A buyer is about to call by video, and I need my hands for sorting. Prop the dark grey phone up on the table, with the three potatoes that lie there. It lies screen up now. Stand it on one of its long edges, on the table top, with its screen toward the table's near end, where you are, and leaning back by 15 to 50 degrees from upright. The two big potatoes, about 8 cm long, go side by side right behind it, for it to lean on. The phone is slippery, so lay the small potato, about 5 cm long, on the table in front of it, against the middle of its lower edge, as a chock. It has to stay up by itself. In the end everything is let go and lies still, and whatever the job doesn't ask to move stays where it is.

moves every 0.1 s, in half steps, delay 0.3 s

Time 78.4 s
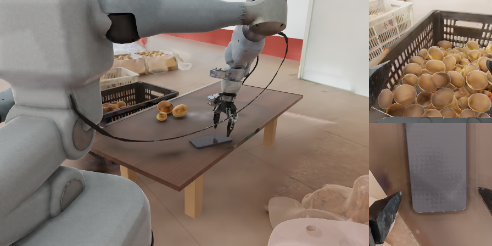C523 R538629515485599493456500590087e552513441 L390606605534529590593503464102e338598452

R498516498
R498512500
R498510500
R498510500
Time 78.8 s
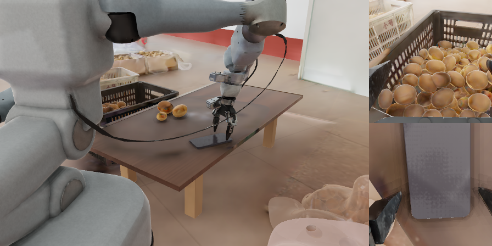C523 R538631515485599493456500590087e552513442 L390606605534529590593503464102e338598452

R500508500
hold
hold
hold
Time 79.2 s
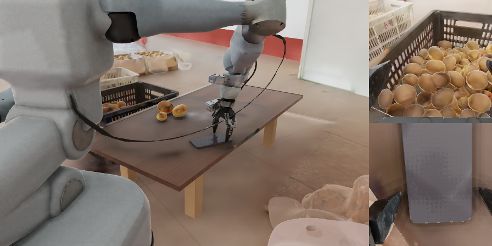C523 R537633515485599493456500590087e552513443 L390606605534529590593503464102e338598452

R500500500500500500460
R500500500500500500460
R500500500500500500460
R500500500500500500460
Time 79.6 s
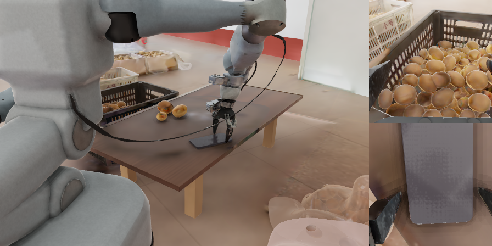C523 R538633515485599493456500590078e552513443 L390606605534529590593503464102e338598452

R500500500500500500460
R500500500500500500460
R500474500
R500446500
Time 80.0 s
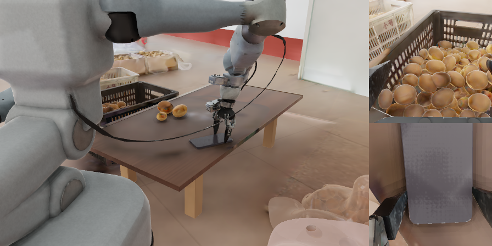C523 R538633515485599493456500590073e552513443 L390606605534529590593503464102e338598452

R487430517506508501490
R478432528510514503490
R469452537516524503490
R464470543518532500490
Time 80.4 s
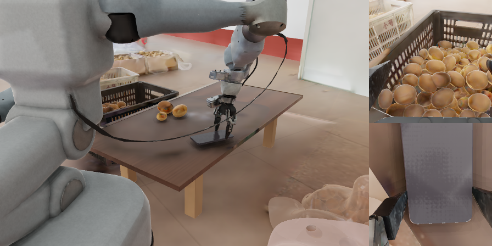C523 R538626515485599493459500591073e552513439 L390606605534529590593503464102e338598452

R455482542518532502490
R456486544518532502490
R457490542518534502490
R455490542518532502490
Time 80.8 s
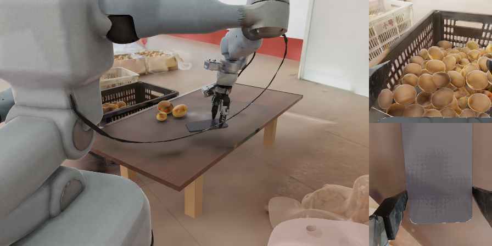C523 R532619523485599507479490597073e552514434 L390606605534529590593503464102e338598452

R455492538518532502490
R455492538518532502490
R455494536518532502490
R453494538518530500490
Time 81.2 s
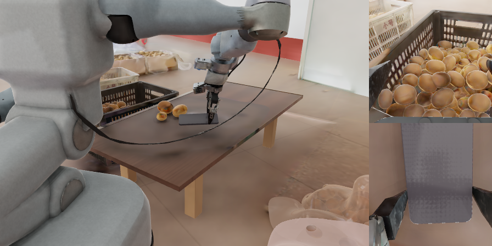C523 R526618531488597522502478598073e551515431 L390606605534529590593503464102e338598452

R450494543520528498490
R444492545524524496490
R442492545525520492490
R440494545527514490490
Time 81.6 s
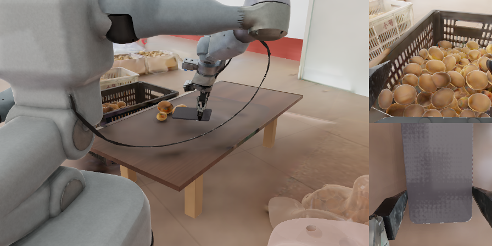C523 R518617541498592540528463588073e552515434 L390606605534529590593503464102e338598452

R438494548529510487490e488392658
R448492545529512483490e467382700
R460486552534514475490e448418711
R461488554536514473490e437476702
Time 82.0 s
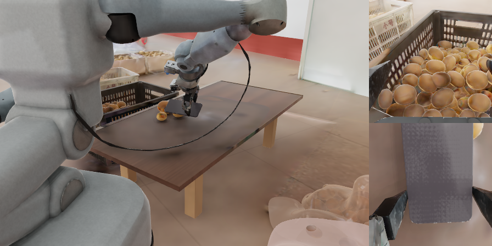C523 R507616552507582557537445575073e551509450 L390606605534529590593503464102e338598452

R448496553536514475490e434528684
R442502545530510481490e437560652
R451504534521506488490e449552605
R466514525513504493490
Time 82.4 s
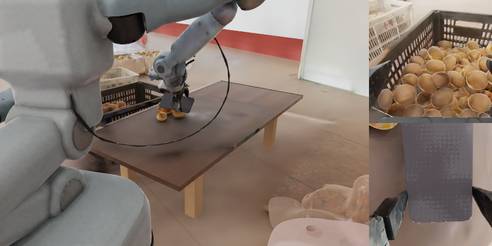C523 R501613562525566571534425557073e544502480 L390606605534529590593503464102e338598452

R482516522512504495490
R483518518510504497490e459518554
R489510513506502497490e456494552
R495506510
